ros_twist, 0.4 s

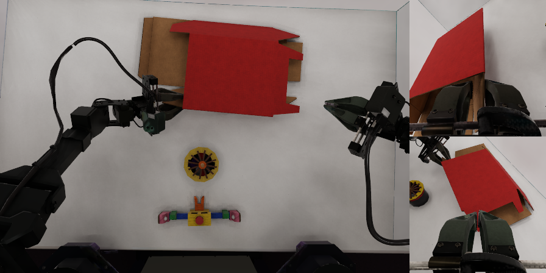R 400 -281 232, 39 66 -64, 86 -51 0, 0. L 447 42 65, 23 -87 -44, -84 6 -54, 15. Camera 298 -4 854, 7 -1 -100, -1 -100 1

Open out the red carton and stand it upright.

right_twist: {linear: {x: 0.000, y: 0.000, z: 0.000}, angular: {x: 0.00, y: 0.00, z: 0.00}}
right_gripper: {position: 0.000}
left_twist: {linear: {x: 0.002, y: -0.027, z: -0.002}, angular: {x: -0.05, y: 0.00, z: -0.04}}
left_gripper: {position: 0.015}
